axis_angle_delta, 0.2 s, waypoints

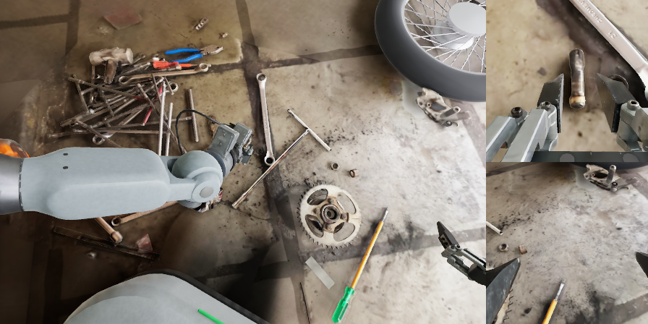R 408 -318 216, 78 23 -59, 28 -96 -1, 101. L 442 180 36, 65 -5 -76, -7 -100 0, 30. Camera 192 64 704, 27 14 -95, 45 -89 0

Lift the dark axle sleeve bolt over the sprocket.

left position: 0.6 0.0 -1.7; rotation: 0.75 0.20 -0.64 0.4; gripper: 2.9
